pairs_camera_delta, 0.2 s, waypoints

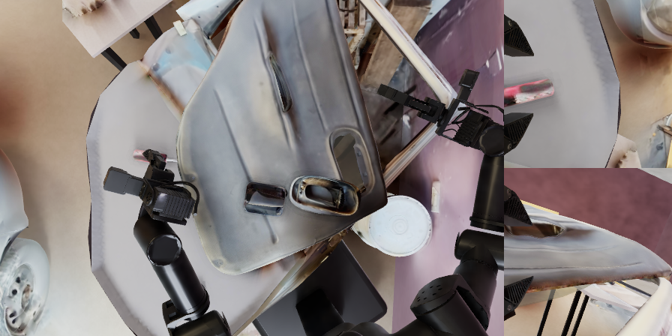R 344 -208 1124, -89 -42 18, 28 -20 94, 56. L -284 -1 1106, -45 -30 84, 38 -92 -12, 64. Camera 1321, 0 -5 -100

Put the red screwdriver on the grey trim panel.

R: position x=-7 y=+4 z=+33 rotation rx=-1.0 ry=+0.0 rz=-0.1 grip=-2 | L: position x=-2 y=-25 z=+16 rotation rx=-3.2 ry=+4.0 rz=-4.9 grip=-1
